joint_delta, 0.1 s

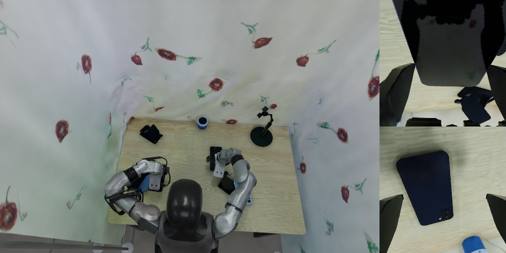R joints -112 -47 122 32 -17 -46 20, 339 -120 75, 15 19 -97, 9 98 20, 81. L joints -80 79 -63 -20 20 -42 -79, 248 163 117, 23 7 -97, 4 100 8, 70. Camera -86 -6 1206, 48 3 -87, 9 -100 1

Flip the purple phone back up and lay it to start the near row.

R494480491532571417498501 L461449496596362496466459
